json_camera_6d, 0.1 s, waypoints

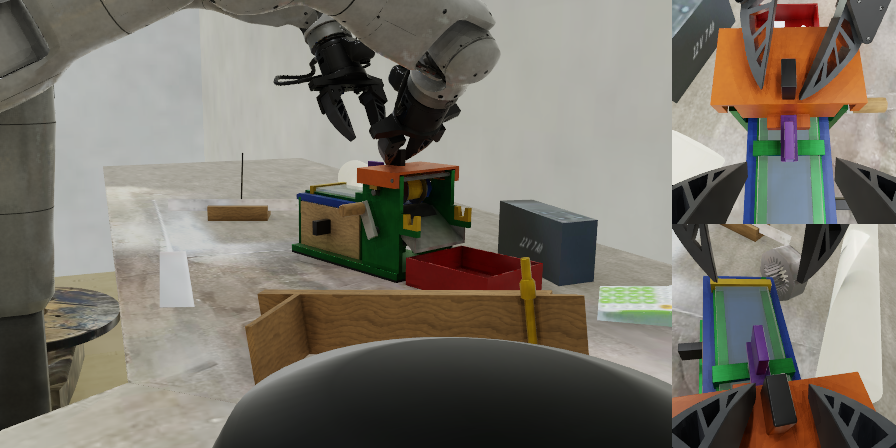R 102 -104 1125, -22 50 84, 87 -28 40, 34. L 46 -150 1183, 32 92 -21, -77 13 -62, 64. Camera 294, 0 -98 -19
{"right": {"position": [0.102, -0.104, 1.125], "rotation": [-0.433, -0.821, 0.372, 0.874, -0.281, 0.397], "gripper": 0.034}, "left": {"position": [0.046, -0.150, 1.183], "rotation": [0.545, -0.367, -0.754, -0.774, 0.126, -0.621], "gripper": 0.064}}

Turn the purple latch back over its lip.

{"right": {"position": [0.103, -0.124, 1.111], "rotation": [-0.434, -0.819, 0.376, 0.873, -0.279, 0.401], "gripper": 0.044}, "left": {"position": [0.046, -0.150, 1.183], "rotation": [0.553, -0.362, -0.751, -0.768, 0.128, -0.628], "gripper": 0.065}}
